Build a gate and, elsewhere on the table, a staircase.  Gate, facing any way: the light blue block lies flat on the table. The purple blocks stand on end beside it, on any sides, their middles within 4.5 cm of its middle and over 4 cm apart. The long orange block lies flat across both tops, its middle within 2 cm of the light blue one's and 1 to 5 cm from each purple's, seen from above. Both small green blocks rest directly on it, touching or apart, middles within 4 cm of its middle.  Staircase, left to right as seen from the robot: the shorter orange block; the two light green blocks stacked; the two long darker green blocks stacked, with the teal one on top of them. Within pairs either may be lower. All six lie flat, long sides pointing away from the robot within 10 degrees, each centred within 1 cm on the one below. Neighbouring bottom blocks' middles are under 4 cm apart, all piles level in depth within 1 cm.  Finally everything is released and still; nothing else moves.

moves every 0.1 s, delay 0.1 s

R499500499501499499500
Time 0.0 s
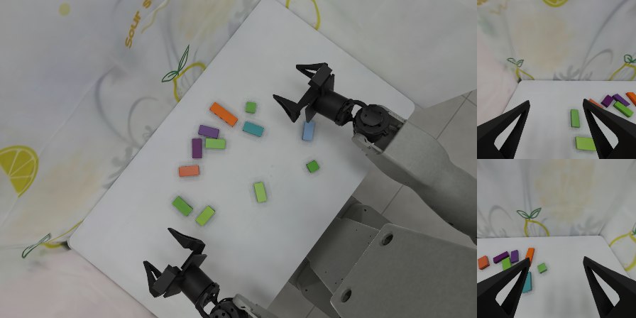C586 R528671307425536556561503579089e651661206 L454669209424535555560502580089e585661119

R497501498503499497500 L501502501
R492503495502496496500 L501502501
R486505490499493497500
R475507484497488495494
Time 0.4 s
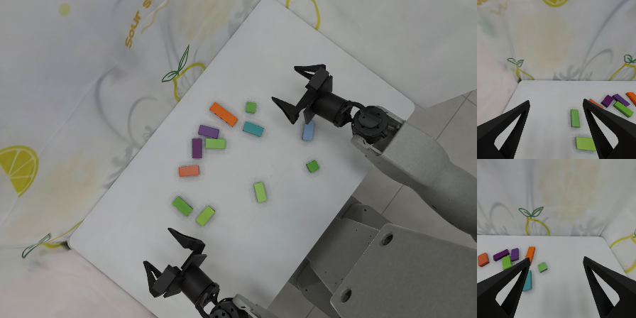C586 R525672304423539551555500583088e651662211 L454669209424535555560502580089e585661119

R467510479496484493494
R456512472496477491500e495510558
R451513471497473489500e489510573
R443517465499466485500e479508594
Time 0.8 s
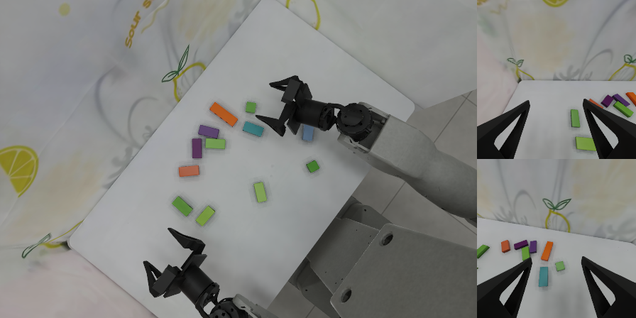C586 R509677291417550523527502596083e648664228 L454669209424535555560502580089e585661119

R437519462500461483500e463504608
R432523457502453480500e445494628
R426529451504444475500e421482645
R423536446509434471500e397465659
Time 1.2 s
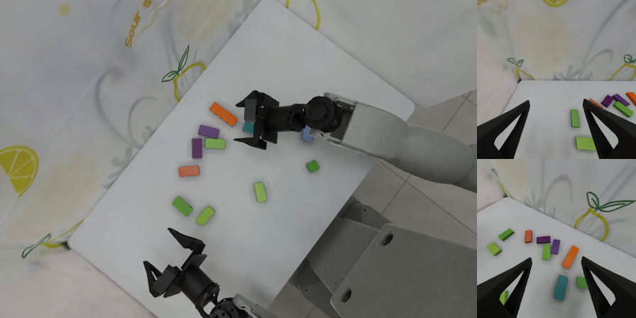C586 R495681280419558498499501600083e641666248 L454669209424535555560502580089e585661119

R419542442514424466500e367449665
R420549442520415463500e344433663
R422556443527405459500e319419655
R429561449533401459500e313413641
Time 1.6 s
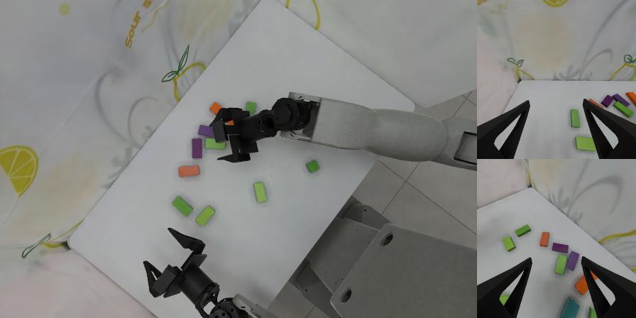C586 R482683267425563477471500596083e629664265 L454669209424535555560502580089e585661119

R439561461535405461500e319412627
R444567466541399460500e310407611
R453567477542404461500e319409597
R458571484547401462500e317408583
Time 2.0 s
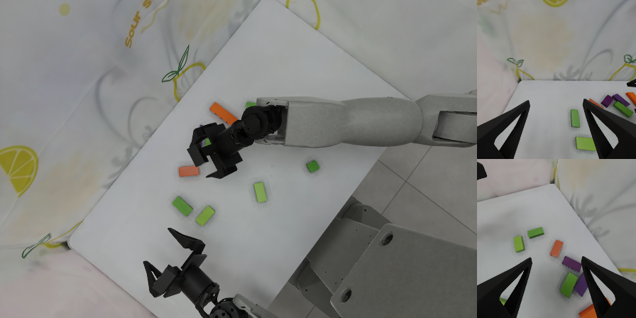C586 R473685255438568461445497583083e615659279 L454669209424535555560502580089e585661119

R463574491553397464500e316407568
R469574499555398466500e323409555
R475573506557398468500e330413543
R479570514557403471500e342418533
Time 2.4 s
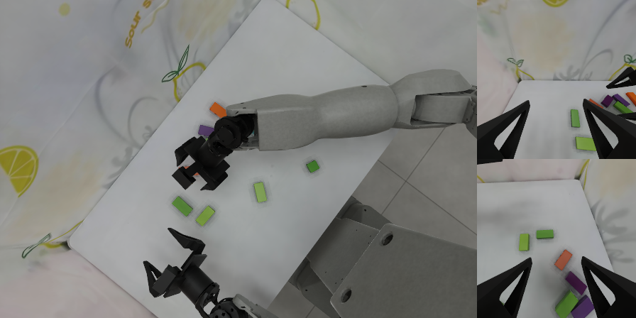C586 R468689247451574453426493567083e602654287 L454669209424535555560502580089e585661119

R483567521556409473500e354424524
R487560526552417475500e369432515
R489552531548427478500e384440509
R491543536543438480500e402448504
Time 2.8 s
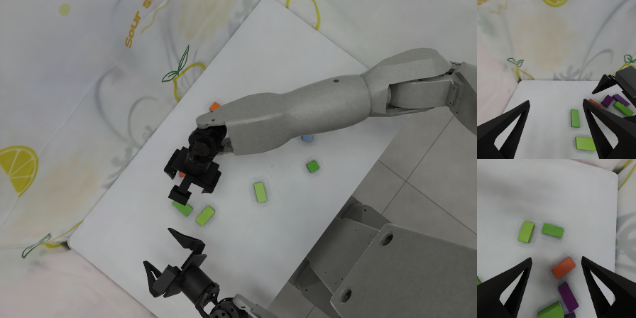C586 R467700243478587455404490528083e583644293 L454669209424535555560502580089e585661119

R492532539537451484500e420456502
R492519537529464488500e440465500
R491507531520478492500e460475500
R489498518510492498500e479486500
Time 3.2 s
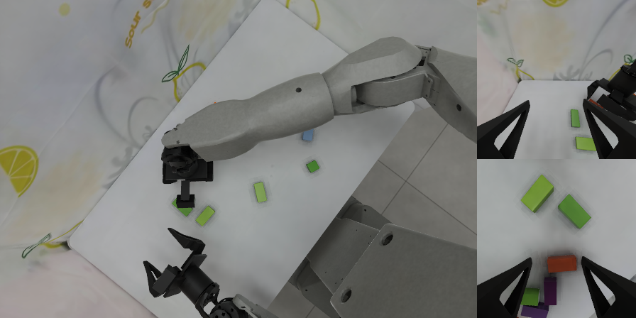C586 R465706252503598478401500489083e569637294 L454669209424535555560502580089e585661119

R492496504
R500502501
R502504500
R501503501
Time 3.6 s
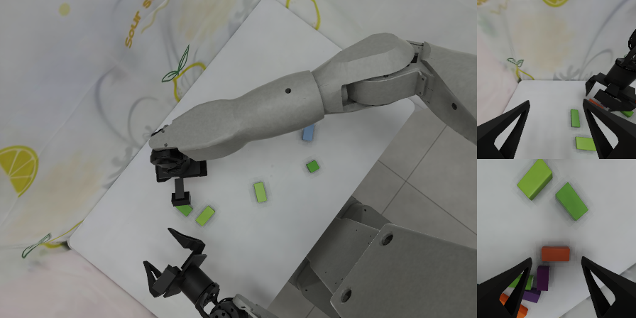C586 R464705252502598479401499488083e565634294 L454669209424535555560502580089e585661119

R500502501
hold
hold
R500505502
R500509502
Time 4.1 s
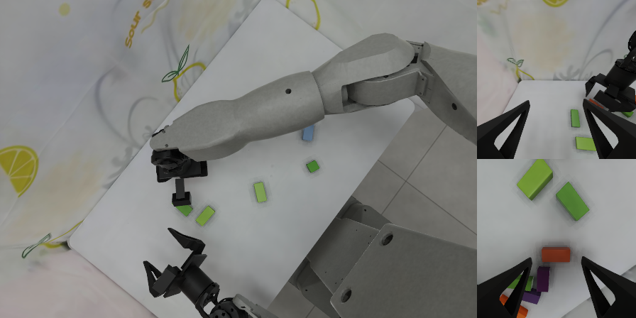C586 R464707253501598479401499489083e566635294 L454669209424535555560502580089e585661119

R501515501
R501518499
R501516498
R500513496
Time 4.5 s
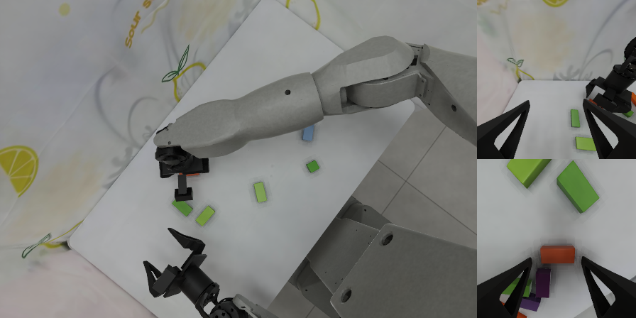C586 R465713255502598480400500490083e566636293 L454669209424535555560502580089e585661119

R498506495
R498503496
R499501496499499499460
R499501497499499499460
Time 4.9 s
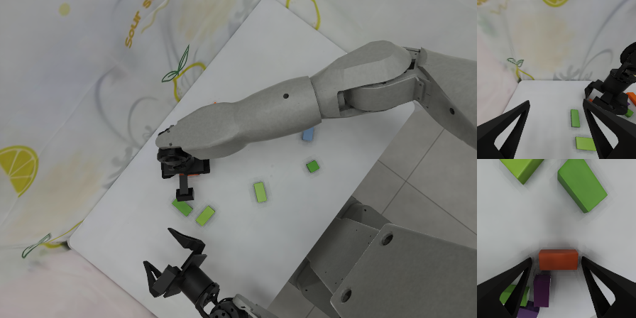C586 R465715254502598479401500490064e566637292 L454669209424535555560502580089e585661119

R499500497500499500460
R499499496500499500460
R499499496499499500460
R499499497499499500460
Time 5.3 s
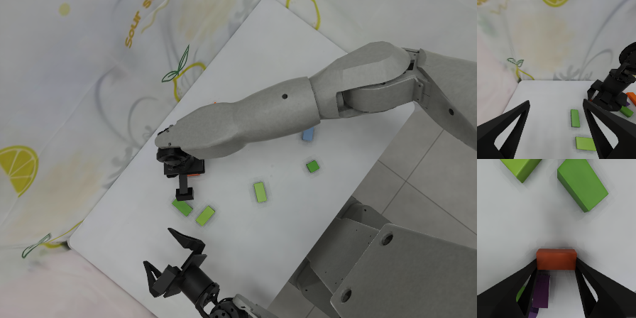C586 R465715254502598479401500489057e565637291 L454669209424535555560502580089e585661119

R499499497
hold
hold
hold
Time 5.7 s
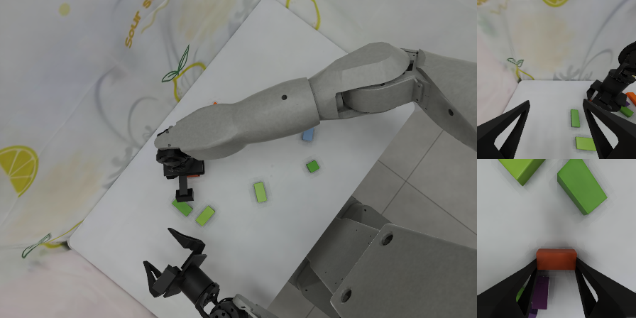C586 R465715253503598479401500489057e565637291 L454669209424535555560502580089e585661119

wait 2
R500495501
R500489501
R499483501500506500490
R496478501501512501490
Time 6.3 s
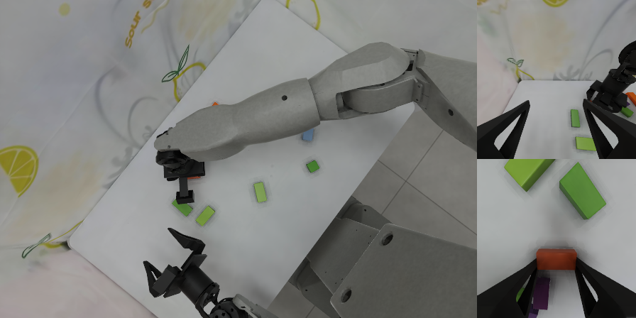C586 R465713251503598478400501490057e566637291 L454669209424535555560502580089e585661119

R493483507501523501490
R493492507500530500490
R493500505500535500490
R497507502500536499490
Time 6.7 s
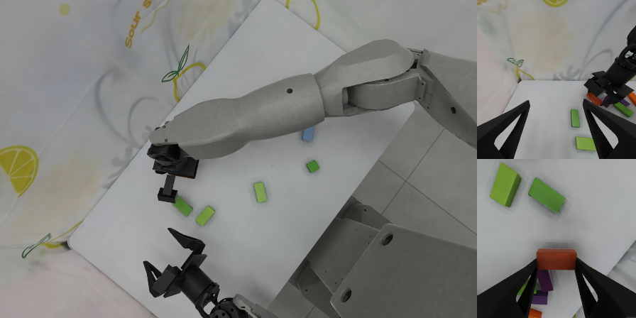C586 R459706255492598481407499536057e568639290 L454669209424535555560502580089e585661119

R499512499499530499490
R499514498499523499490
R499515496499513499490
R500516496499505500490e503514482
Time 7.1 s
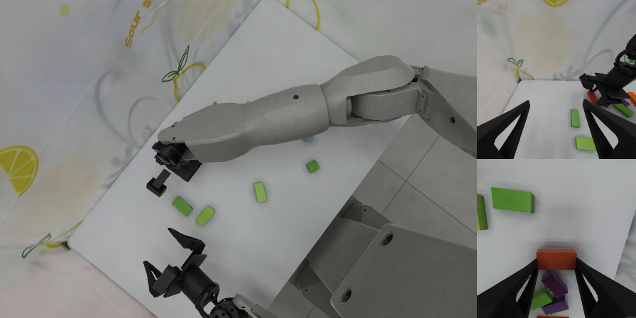C586 R459710256488598483420500560057e571644286 L454669209424535555560502580089e585661119

R501515498e503511485
R502514498
R503509497
R500504499
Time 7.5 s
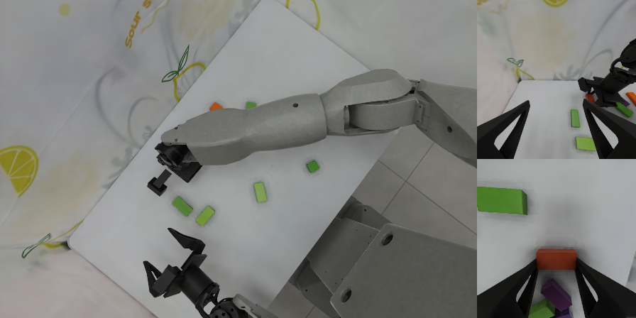C586 R459715255487598483421501561057e572647282 L454669209424535555560502580089e585661119

hold
hold
hold
hold
R500501501501501500519
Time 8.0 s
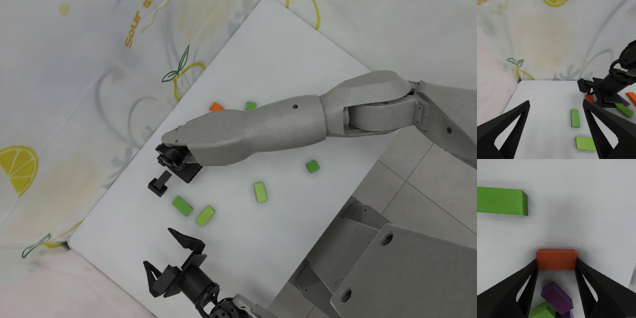C586 R459715255487598483420500561057e572647282 L454669209424535555560502580089e585661119

R500501501501500500519
R500495500500500500517
R501489500
R503481503502496498500
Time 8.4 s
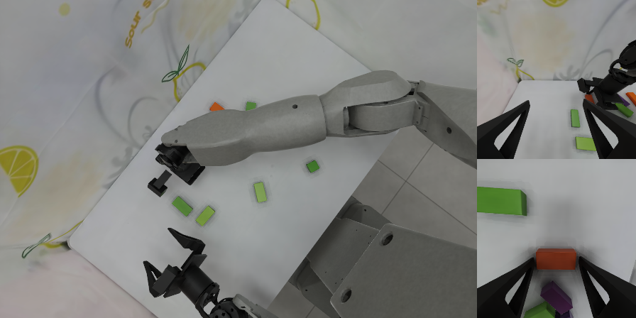C586 R459714254488598482420501560074e571646283 L454669209424535555560502580089e585661119

R504476505504492497500
R506478517509483496468e492483519
R508483523512476496468e491480521
R512491524515472496480
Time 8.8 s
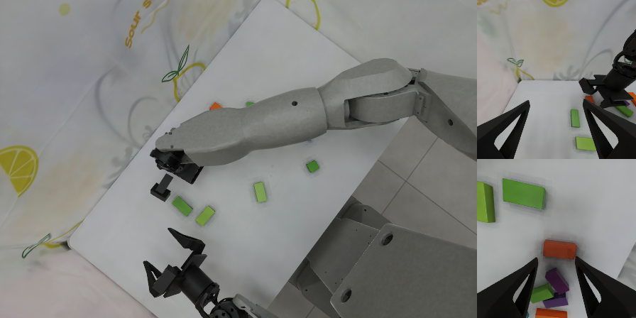C586 R462708258496600491409500541042e569641288 L454669209424535555560502580089e585661119

R516495522517469495500
R512494523516473498500
R510494520513477500500
R505494515508486501500
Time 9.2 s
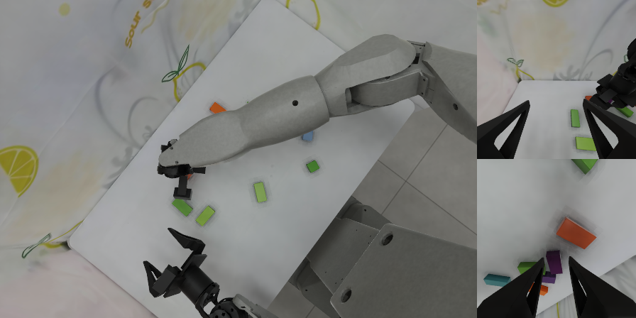C586 R469708264501599511400500503041e567635295 L454669209424535555560502580089e585661119

R503496510505493500500
R501497504502497500500
R501498501
hold
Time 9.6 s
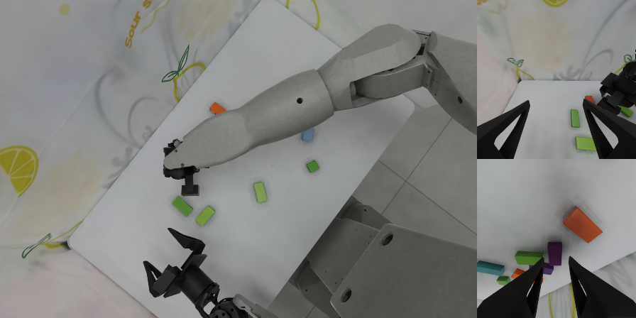C586 R469707266500599515400500497041e568633298 L454669209424535555560502580089e585661119

R500499502
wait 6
R500502501502500500500
R500504501504500500500
R500506501507500500500
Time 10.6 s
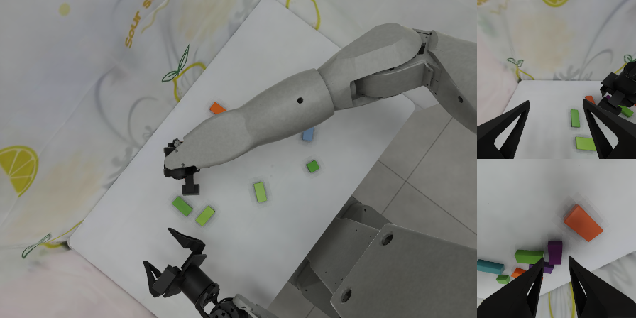C586 R470708268500598519400500496041e567633297 L454669209424535555560502580089e585661119

R499508501509501500500
R497506499507501501500
R496504497505500501500
R497502499e493495500
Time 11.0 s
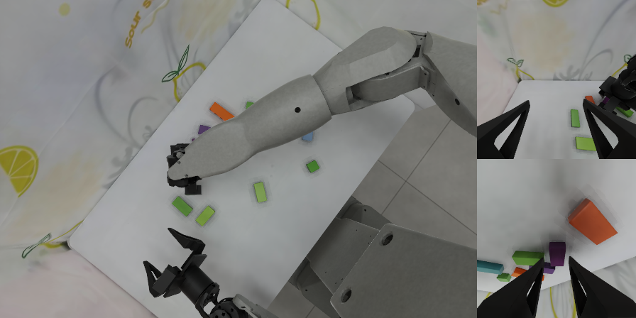C586 R470711268500596528400501497041e566632297 L454669209424535555560502580089e585661119

R498501500e495495501
R496498500
R496497500
R497499499
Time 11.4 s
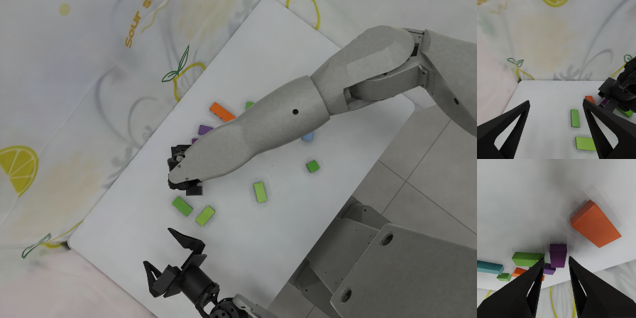C586 R470711268500596529400502496041e565631297 L454669209424535555560502580089e585661119

R498499499
R498499499
hold
hold
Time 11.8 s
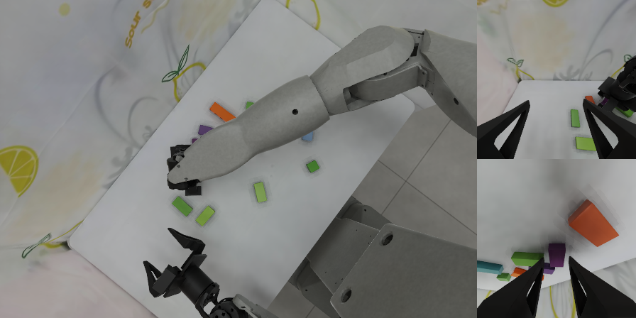C586 R470711268500596529400501497041e565631297 L454669209424535555560502580089e585661119

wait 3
R500501500
R499501499
R499504498
R498507497
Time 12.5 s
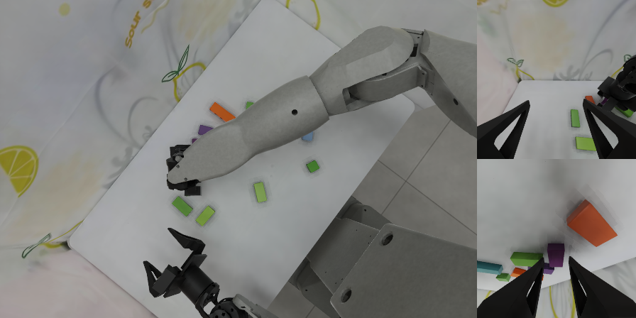C586 R469711268499596529400500497041e564632296 L454669209424535555560502580089e585661119

R499510498
R501511498
R503510498
R502507498
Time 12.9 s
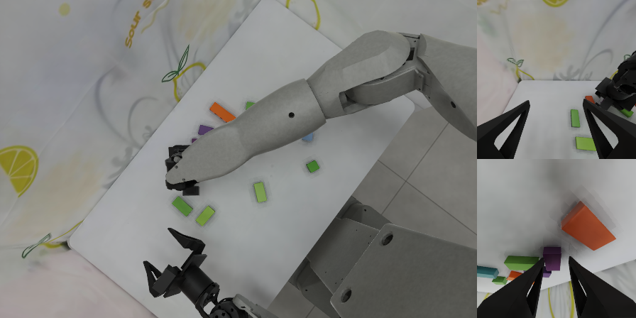C586 R468714268499596529400500498041e564632295 L454669209424535555560502580089e585661119

R501504498500500500460
R501503498500499500460
R502503498500499499473
R502502499500500499474
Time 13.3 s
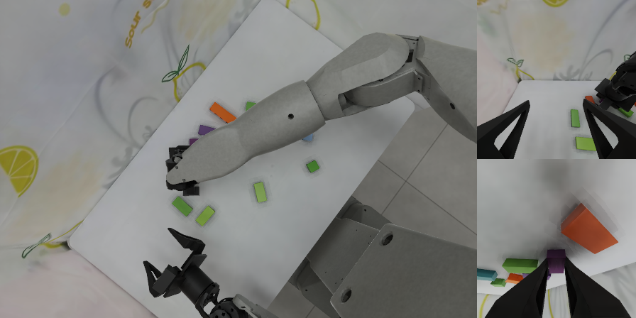C586 R468714268499596529400499498026e564633294 L454669209424535555560502580089e585661119

R502502499500500499474
R502502499499500500474
R502502499
R502502499
R502502499
R501502499
R501501499
R501501499
R501501499
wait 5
R501495499498500499490
R501489499495500499490
R500479501491501500490
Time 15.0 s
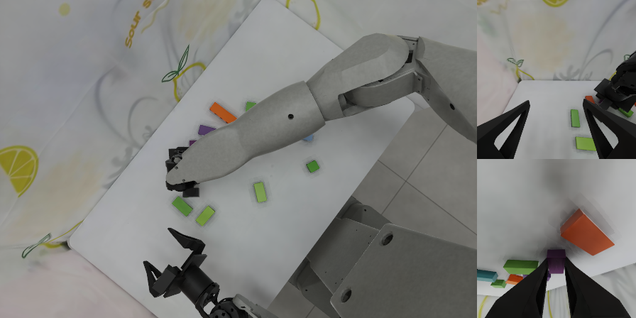C586 R469714265500597525400501496026e565633295 L454669209424535555560502580089e585661119

R499471506490503501490
R499472509491507501490
R499476508492510501490
R502479503489515502490
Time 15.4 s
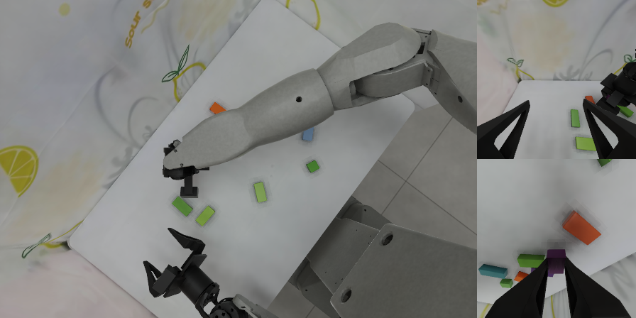C586 R469705265500600510400500504026e569633298 L454669209424535555560502580089e585661119

R506480500486519502490
R512482501482525504490e532511509
R515483502480528506490e543518506
R521483503478532509490
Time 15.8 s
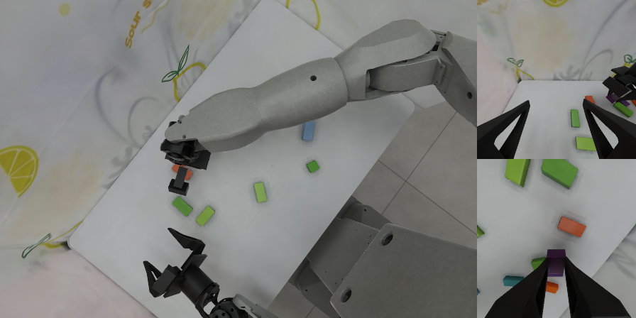C586 R472695262491598481408499539026e581638300 L454669209424535555560502580089e585661119

R526486502477535512490
R535485498475539518490e597553464
R544482500472546523490e618563437
R556479505471553530490e642568406
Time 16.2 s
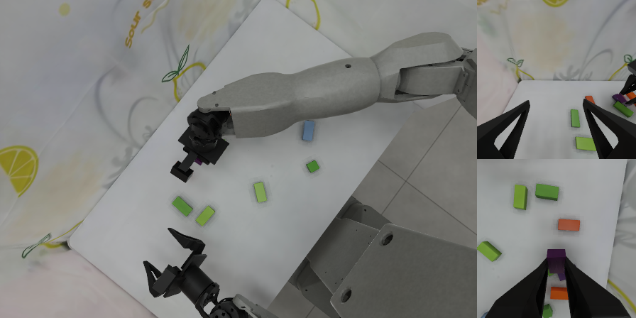C586 R477693260474591468420498560026e597647295 L454669209424535555560502580089e585661119

R570474512469561537490e664568371
R590475522469568543490e687560342
R611475532469575548490e705548311
R619477540471575547490e707535308
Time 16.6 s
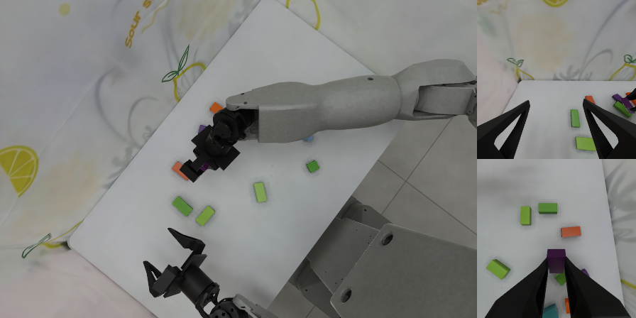C586 R480691256458583462429497571026e610656285 L454669209424535555560502580089e585661119

R629478548473576548490e709521305
R639481556475577547490e711507303
R649484565477578546490e711494302
R662488573479578545490e713479303
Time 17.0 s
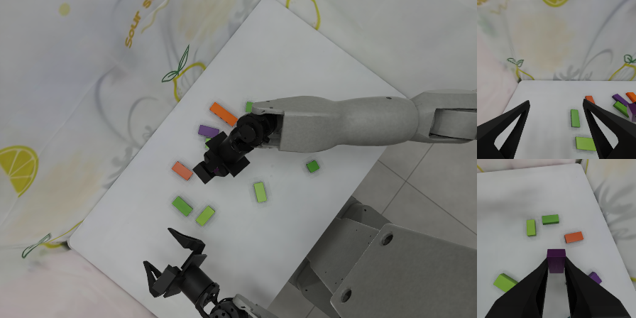C586 R484688252443572460439496579026e622662272 L454669209424535555560502580089e585661119

R666490578481576542490e707468310
R686494586482578544490e713449307
R680495586484574540490e700445321
R696501592486573539490e701430326
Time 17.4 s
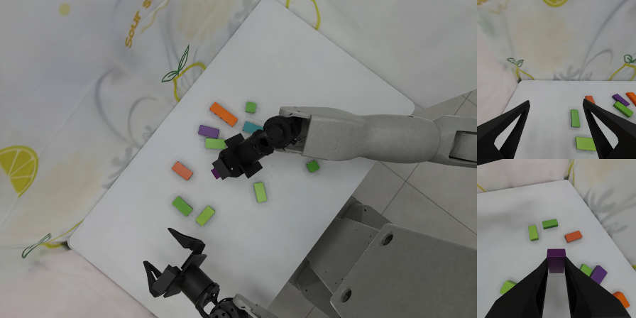C586 R489687253431562462449496586026e634665259 L454669209424535555560502580089e585661119

R689502590488569535490e687428341
R703506595489568534490e686416345
R693506590491564531490e672416359
R682506586492560527490e657418373
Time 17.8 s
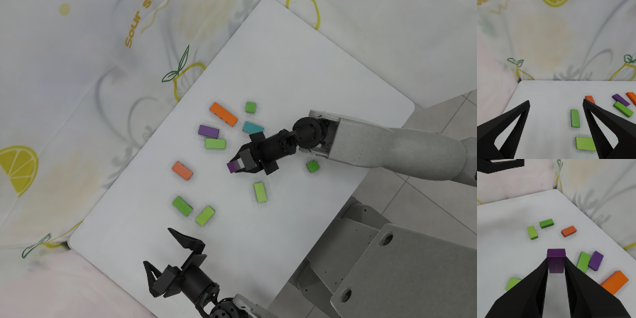C586 R500687257420552470463497593026e648664246 L454669209424535555560502580089e585661119

R688510586494557526490e651412381
R692513585495553524490e643407390
R690517583496549522490e631408399
R685519579497545519490e619410409
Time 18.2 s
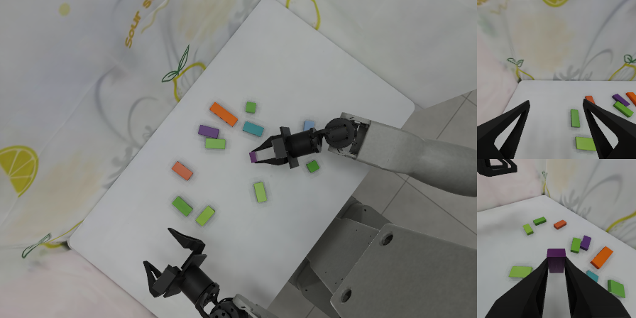C586 R517689265411542483481499598026e665658232 L454669209424535555560502580089e585661119

R674520573498540517490e604416418
R661520566499536514490e590423427
R642518557500531512490e574433437
R622516548501526509490e558443446
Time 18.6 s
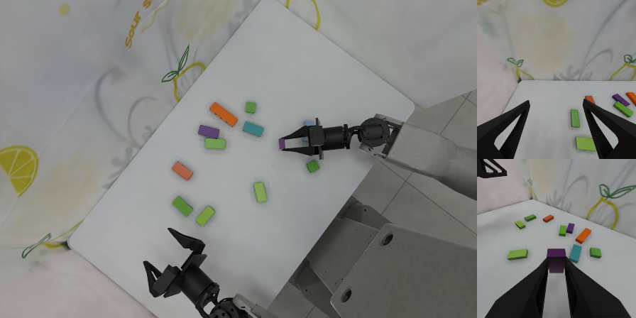C586 R537692275406533499499500600026e679648221 L454669209424535555560502580089e585661119

R599513538501521506490e545454457
R576511527501515503490e532465468
R549507515501509502490e520477480
R521505504501504500490
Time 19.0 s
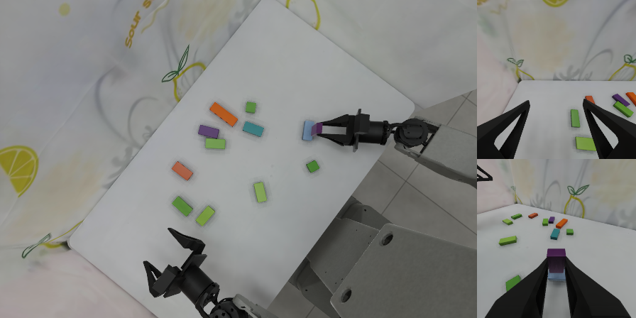C586 R561696283406529514515500599026e688640213 L454669209424535555560502580089e585661119

hold
R494495503
R495496505
R496497504
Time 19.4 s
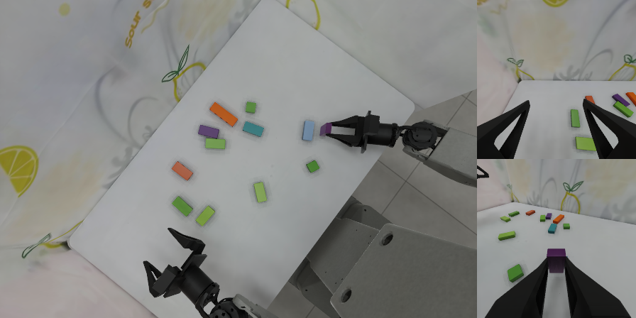C586 R560696282405529514515500599026e690638211 L454669209424535555560502580089e585661119

R497498503
hold
hold
hold
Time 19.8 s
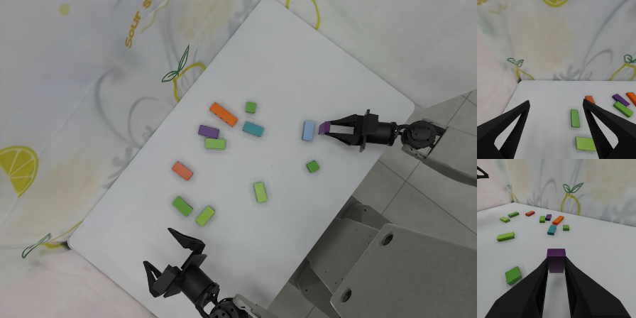C586 R559695283405528515515499599026e689639211 L454669209424535555560502580089e585661119

R500503500
R500507500
R500511501
R501516501
R500517499
R500517499e489508494
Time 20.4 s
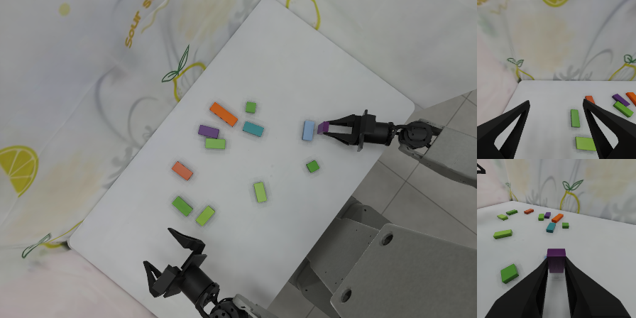C586 R560701283405529515515499599026e687640211 L454669209424535555560502580089e585661119

R500513500e489508493
R499511500499500500490
R500507501
R501505501
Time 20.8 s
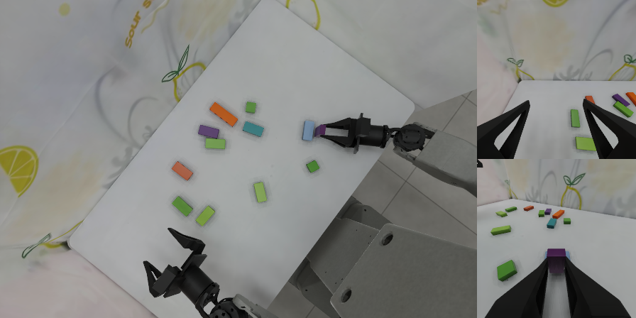C586 R559704283405529515515500599026e685642209 L454669209424535555560502580089e585661119

R501502501
Re497502497
Re497502496
hold
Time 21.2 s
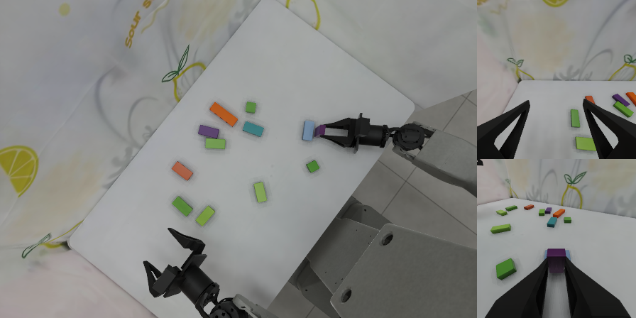C586 R559705283405529514514500599026e684642209 L454669209424535555560502580089e585661119

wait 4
R500502500
R500503500
R500502500500500500527
R499500500500500500527
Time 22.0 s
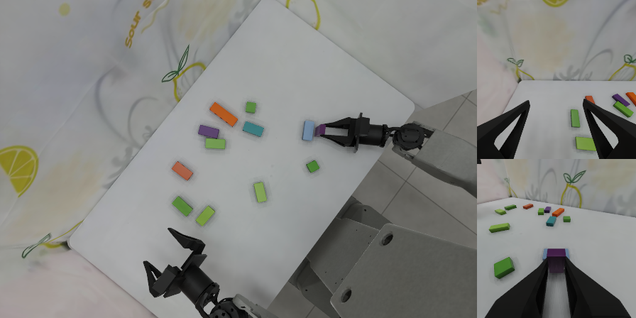C586 R560706283405529514515500599037e684643209 L454669209424535555560502580089e585661119

R499500499500500500524
R499500499500499500505
hold
hold
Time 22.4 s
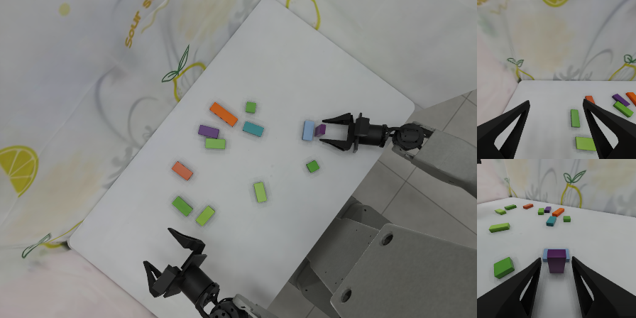C586 R559706283405529514514500599051e684643209 L454669209424535555560502580089e585661119

hold
R501495500
R502490500
R505481499500500500530e504493489
R508475498500500500530e505490485
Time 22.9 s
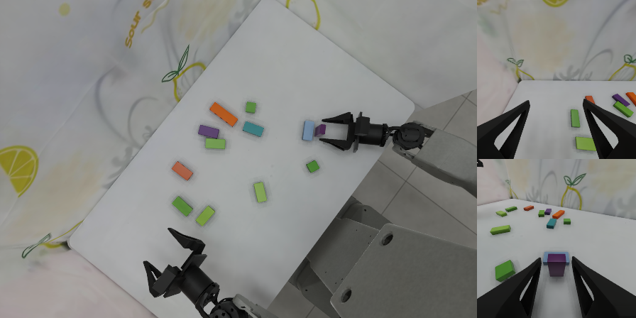C586 R560700284405528514514499599071e685641207 L454669209424535555560502580089e585661119

R509470498500501500518
R508468494
R508468495
R509470498e504489484
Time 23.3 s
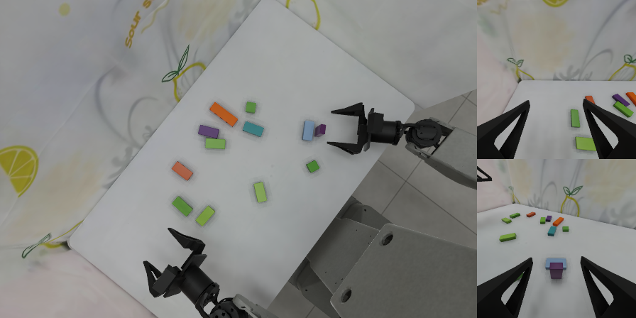C586 R562689283405528514515499599081e687638204 L454669209424535555560502580089e585661119

R507479497e498494482
R504485498
R502494496
R502499498e498499494
